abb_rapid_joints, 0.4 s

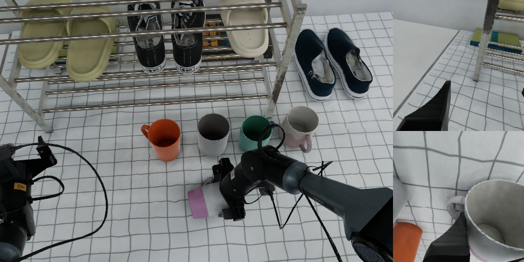R joints 38 106 -61 24 42 103, 242 -25 41, -2 32 -95, -98 -18 -3, 79. L joints 21 71 -24 7 -20 -9, 322 426 172, 85 34 -40, 37 -93 0, 99. Camera 8 31 837, 47 0 -88, -2 -100 -1
T_ROB_R: MoveAbsJ [37.6,106.3,-61.4,23.9,41.8,102.9], vmax, fine, tool0;
T_ROB_R: g_MoveTo 78.7;
T_ROB_L: MoveAbsJ [21.3,70.6,-23.6,6.7,-20.0,-8.5], vmax, fine, tool0;
T_ROB_L: g_MoveTo 98.9;

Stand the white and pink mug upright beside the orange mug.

T_ROB_R: MoveAbsJ [45.0,103.8,-69.2,13.0,45.9,108.8], vmax, fine, tool0;
T_ROB_R: g_MoveTo 38.0;
T_ROB_L: g_MoveTo 99.7;
